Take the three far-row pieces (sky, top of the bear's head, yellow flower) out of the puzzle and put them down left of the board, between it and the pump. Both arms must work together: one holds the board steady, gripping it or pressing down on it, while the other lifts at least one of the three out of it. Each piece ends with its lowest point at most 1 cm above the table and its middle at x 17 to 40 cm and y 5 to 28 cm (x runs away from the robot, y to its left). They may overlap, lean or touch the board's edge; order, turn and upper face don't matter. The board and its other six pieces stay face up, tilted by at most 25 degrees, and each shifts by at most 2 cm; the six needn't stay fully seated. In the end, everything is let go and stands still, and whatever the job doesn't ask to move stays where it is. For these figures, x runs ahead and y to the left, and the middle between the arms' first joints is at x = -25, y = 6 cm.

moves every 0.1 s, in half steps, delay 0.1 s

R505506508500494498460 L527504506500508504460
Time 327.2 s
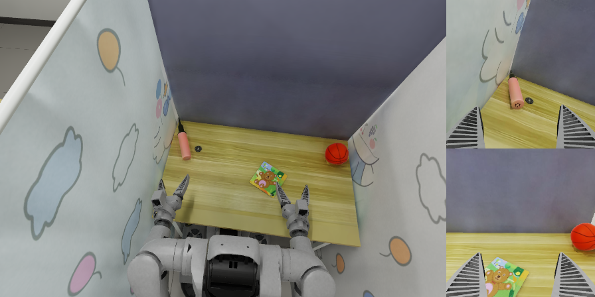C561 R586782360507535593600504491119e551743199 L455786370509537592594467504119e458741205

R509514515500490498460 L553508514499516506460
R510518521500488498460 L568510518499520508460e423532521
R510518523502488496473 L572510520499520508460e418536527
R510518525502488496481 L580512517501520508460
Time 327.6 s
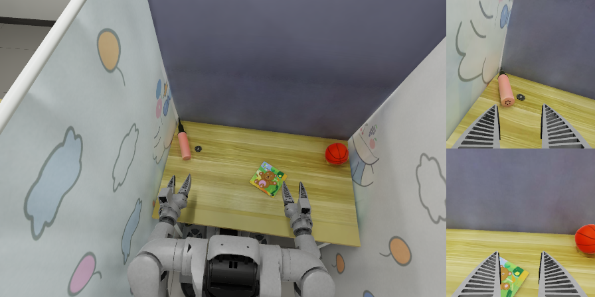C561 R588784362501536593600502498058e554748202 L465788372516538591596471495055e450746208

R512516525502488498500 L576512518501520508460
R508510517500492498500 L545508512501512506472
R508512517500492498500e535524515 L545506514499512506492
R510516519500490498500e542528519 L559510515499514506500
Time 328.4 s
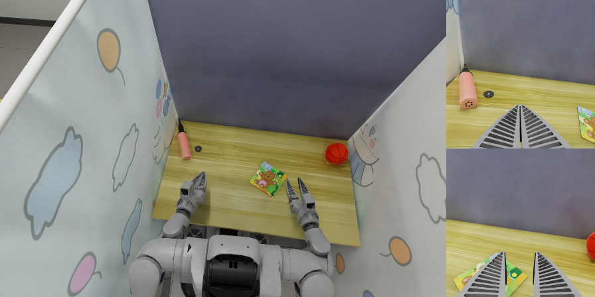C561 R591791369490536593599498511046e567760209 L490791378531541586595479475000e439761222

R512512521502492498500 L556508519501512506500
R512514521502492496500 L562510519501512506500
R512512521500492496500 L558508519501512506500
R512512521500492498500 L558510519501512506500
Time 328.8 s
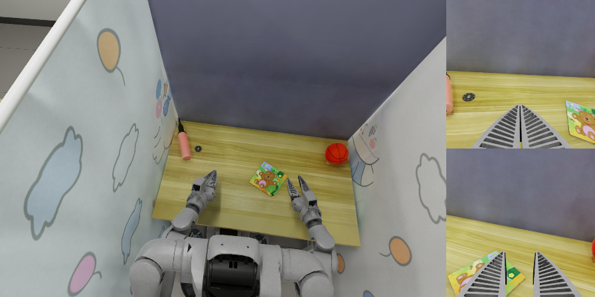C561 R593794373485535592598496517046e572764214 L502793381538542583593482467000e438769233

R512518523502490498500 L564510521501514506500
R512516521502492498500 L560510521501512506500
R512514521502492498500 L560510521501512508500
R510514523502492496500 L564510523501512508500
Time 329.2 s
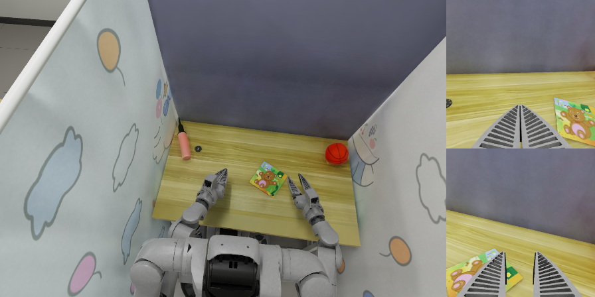C561 R595798377480536591597495523046e578767218 L516796384544544579590485459000e439776245

R510514521502492496500 L556508521501512506500
R508516521500490498500 L556510521501512506500
R508520521500490496500 L566512520501514506500
R510514519502492496500 L556510519501512506500
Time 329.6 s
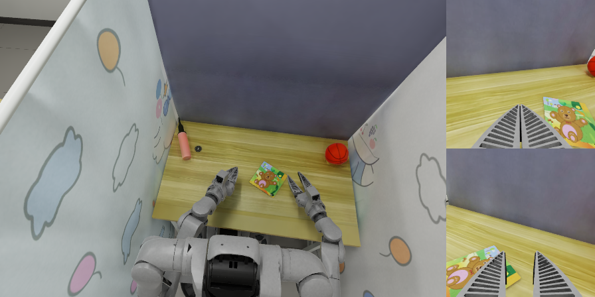C561 R596802380475536590595493529046e583770223 L529798387549546574586488451000e441781258

R505518516502492498500 L554510521501512506500
R499524516502490498500 L564512523499514506500
R499518514502492496500 L550508520501512506500
R497518512500492496500 L550508522501514506500
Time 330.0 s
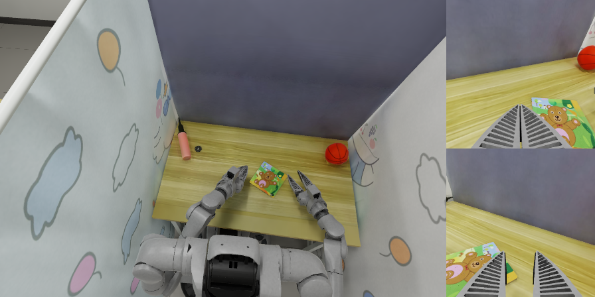C561 R597806383471536588593491535046e587772227 L541801390553549569582491443000e445784271

R493524511500488496500 L558516521501516508500
R495518508502492498500 L544510516501512506500
R497516508502492498500 L536514517500510504500
R495518508500492498500 L537520515498512504500
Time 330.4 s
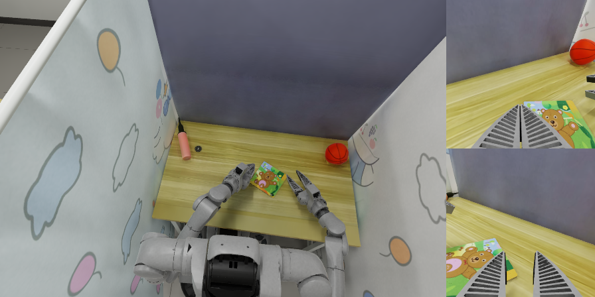C561 R596810385466537587591490540046e590773231 L550804394557551565577495436000e447784283

R495516508500492496500 L537518515498512504500
R495508506 L521510510500508502500
R496508504500496498500 L511516507500506502500
R496510502500494500500 L507518507500506502500
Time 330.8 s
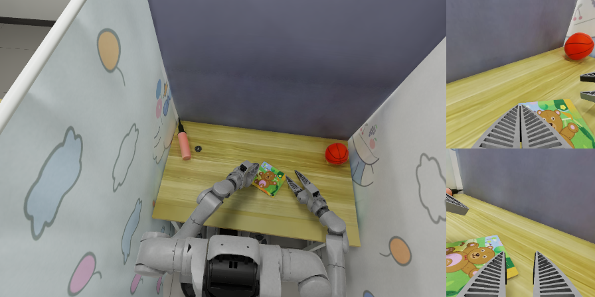C561 R596813386463537585589488544046e592773233 L555808396560553560573496431000e447783290

R496508504 L505516510500506502500
R496506504502496498500 L505512508500506502500
R494504503 L503510508
R496506502 L503510506500504500500
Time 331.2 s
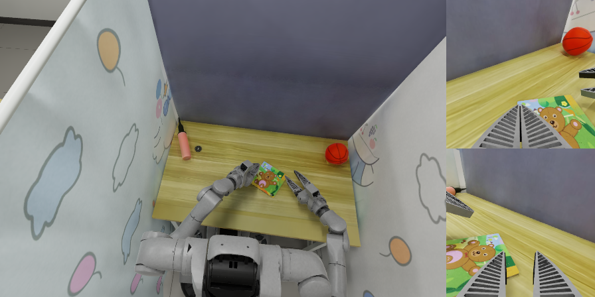C561 R596814386461537584588488546046e593774235 L556811397561554558570497429000e445783293

R496504502500498500500 L503508506e485494515
R496504502 L501508506500504502500
R496504502500496500500 L499508508
R496504502 L502506504
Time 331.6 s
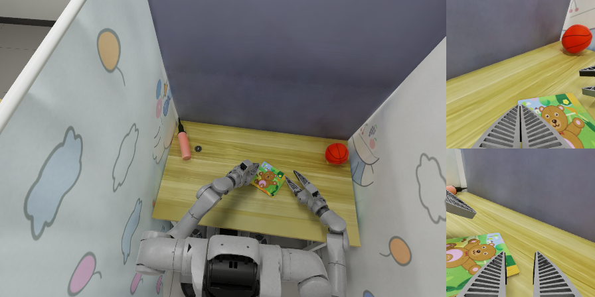C561 R595815386461537584588488547046e593774235 L556813398562554557569497427000e443782295

R498502502 L504502500
R496500502 L504500498
R496500502 L504500498
R496500502 L504500498
hold
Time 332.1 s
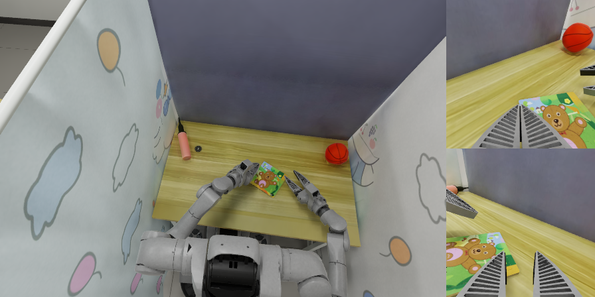C561 R595815386459537583587487548046e593774236 L556814399562554556568498427000e443782296

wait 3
R500504502 L517506517
R502508504 L535512531
R504510506 L546512544
R506510505 L546514550
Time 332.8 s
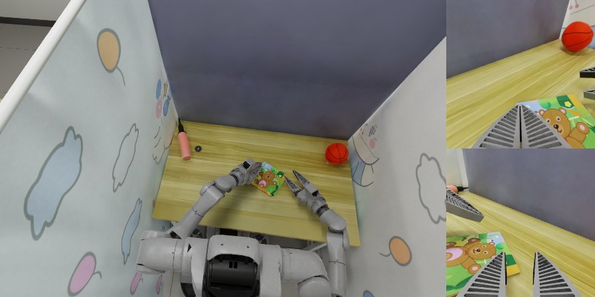C561 R595816387459537583587488548046e593774237 L561816401563555555567497426000e446781299

R504508506 L529506538
R504508506 L518514529
R504510506 L516524525
R504508506 L512522519
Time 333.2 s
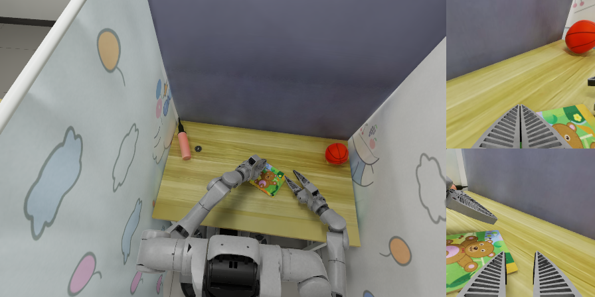C561 R596818388459537583587488548046e594775238 L567820407563555555568497426000e451780304

R504508506 L501516508
R504512506 L492516501
R504508504 L490514499
R504506504 L490516497
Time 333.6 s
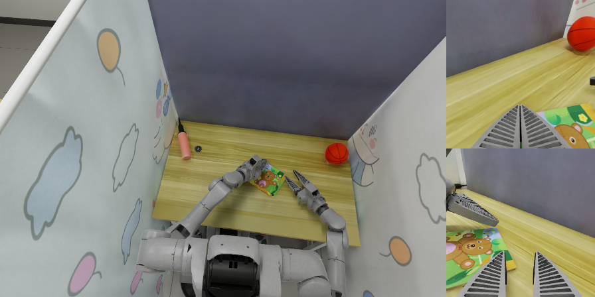C561 R597820389459537583587488548046e594776240 L568823409563554556568497426000e452780305

R502506504 L490516497
R502506504 L490516495
R502504504 L492512497
L492510499
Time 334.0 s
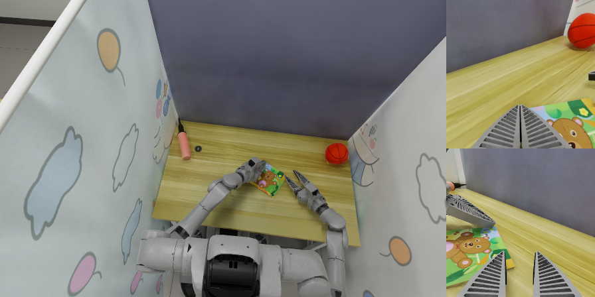C561 R597821390459537583587488548046e594776241 L568825408563554556568497426000e451780303

L490514497
L490516495
L488520495
L488520495
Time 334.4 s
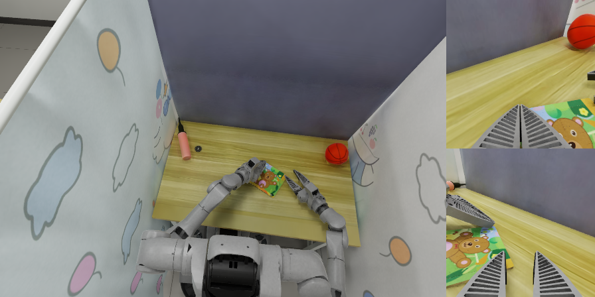C561 R597821390459537583587488548046e594776241 L567825408563553556568497426000e450781303

L488520495
L490520495
L490520495
L490520495
L490520495
L490520495
L490520495
L490520495
R500502498 L490520495
R500506496 L490520495
R500508496 L490520495
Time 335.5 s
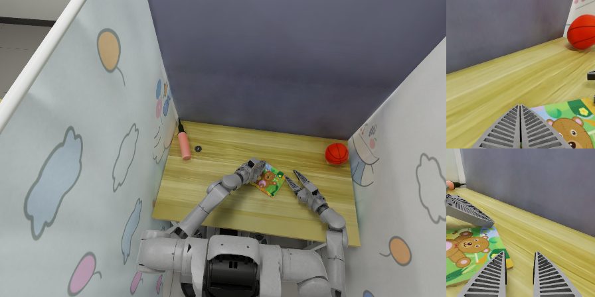C561 R597821390459537583587487548046e594776241 L567825408564552557568498426000e450781302

R500506498 L490520495
R500506498 L490520495
R500506498 L490520495
R500504500 L490520495
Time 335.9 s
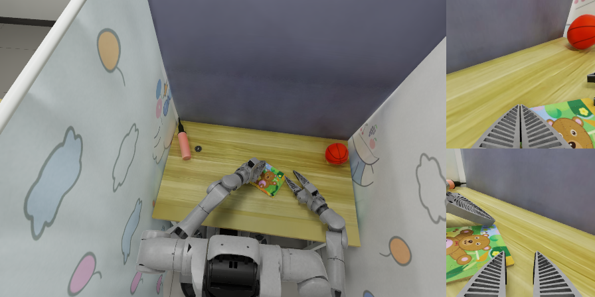C561 R597823389459537583587487548046e594776241 L567825408564552557568498426000e450781302

R500504500 L490520495
R500504500 L490520495
R500506500 L490520495
R500500500 L490520495
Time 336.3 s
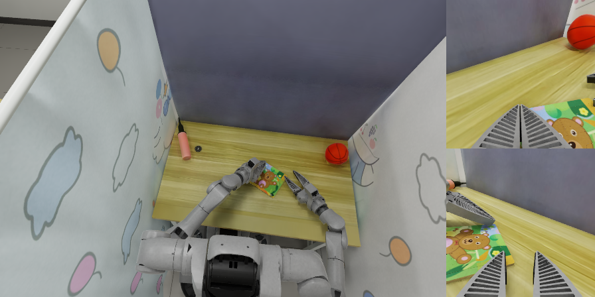C561 R597823390459537583587487548046e593776241 L567825408564552557568498426000e450781302

L490520495
L490520495
L490520495
L490520495
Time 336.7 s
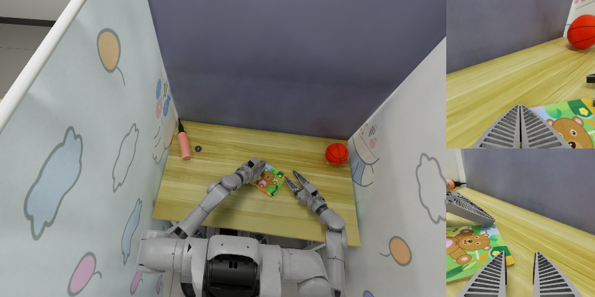C561 R597823390459537583587487548046e593776241 L567825408564552557568498426000e450781302

R500504500 L487524493
R498506500 L485526491
R498504500 L485528491
R494504501 L485528493
R492504501 L487526493496498504500
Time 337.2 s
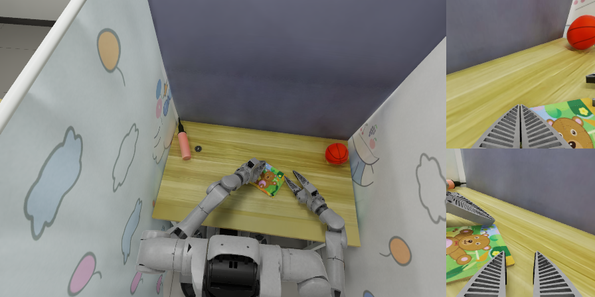C561 R597823390459537583587487548046e593776241 L567825407564552557568498426000e449781302

R490506501 L487526493496498504500
R492506501 L487526493496500504500
R494504501 L487526493496500504500
R496504500 L487526493496498504500
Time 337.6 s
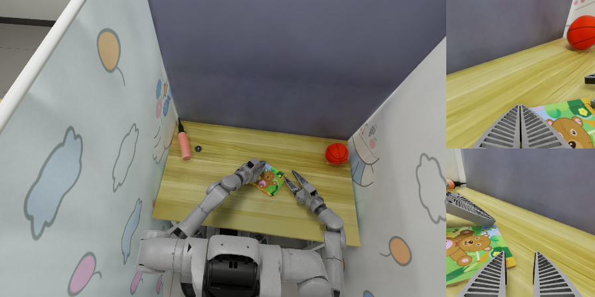C561 R596823390459537584587487548046e593776241 L567825407564551557568498426000e449781302

R498504500 L487526493494498504500
R498504500 L487526493494498504500
R498504500 L487526493497500506500
L487526493497500506500
L487526493496498504500
L487526493494498504500
L487526493494498504500
L487526493496500504500
L487526493496500504500
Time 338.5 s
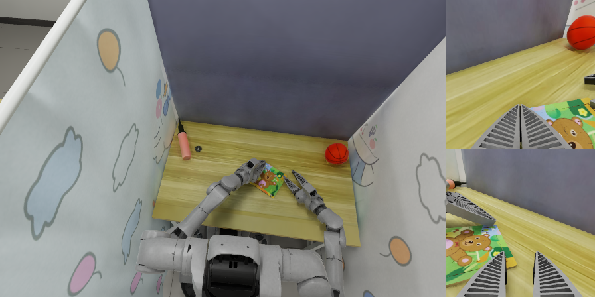C561 R596823390459537583587487548046e593776241 L567825407564552557568498426000e449781302

L487526493496498504500
L487526493495498506500
L487526493495498506500
L487526493496500504500
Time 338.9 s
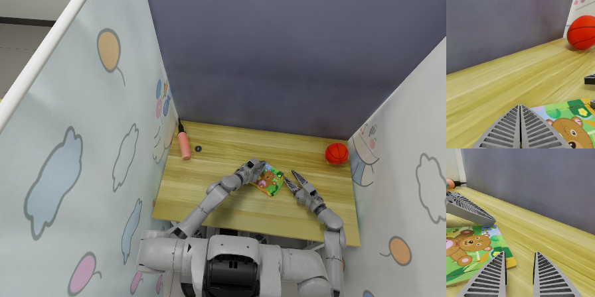C561 R596823390459537583587487548046e593776241 L567825408564552557568498426000e449781302

L487526493
L487526493496498504500
L487526493494498504500
L487526493494498504500
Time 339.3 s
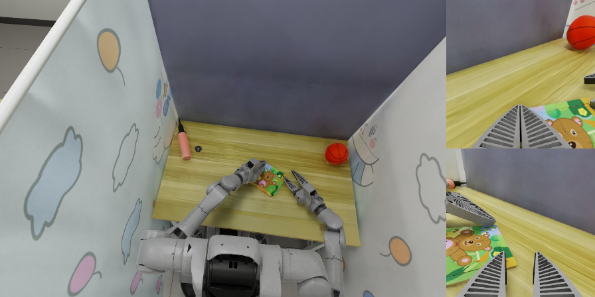C561 R596823390459537583587487548046e593776241 L567825408564551557568498426000e449781302

L487526493496498504500
L487526493497498506500
R498502500 L487526493497498506500
R498500500 L487526493494500504500
R498496500 L487526493494500504500
R498492500 L487526491496500504500
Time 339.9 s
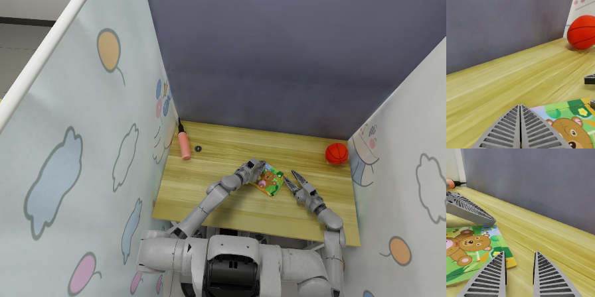C561 R596823390459537583587487548046e593776241 L567825408564552557568498426000e449781302

R498488500 L487526491496498504500
R498482500 L487526491494498504500
R503484506 L489526491494498504500
R507490511 L489526491494500504500
